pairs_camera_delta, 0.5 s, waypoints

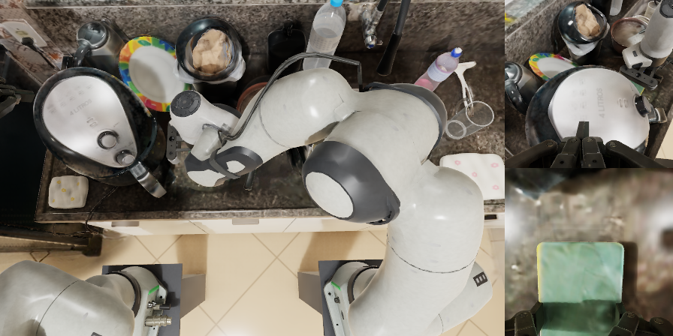R -134 -23 1012, 2 32 95, -4 -95 32, 70. L -463 -147 653, 47 -9 88, 59 77 -23, 1. Camera 974, 0 -29 -96

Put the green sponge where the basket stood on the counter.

R: position x=-11 y=-4 z=+5 rotation rx=+1.5 ry=-1.1 rz=+1.4 grip=-41 | L: position x=+0 y=+0 z=+0 grip=-1
